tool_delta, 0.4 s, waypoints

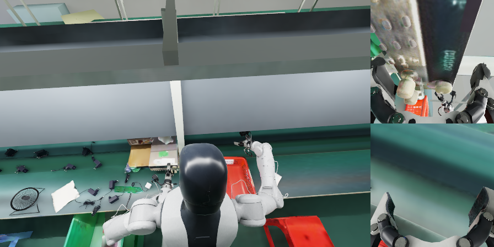R 445 1100 673, -36 60 72, 90 2 43, 120. L -150 1109 444, 6 8 100, 0 -100 8, 115. Camera 1258, -2 79 62, 100 3 0

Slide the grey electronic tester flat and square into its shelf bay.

L502513502502500500499
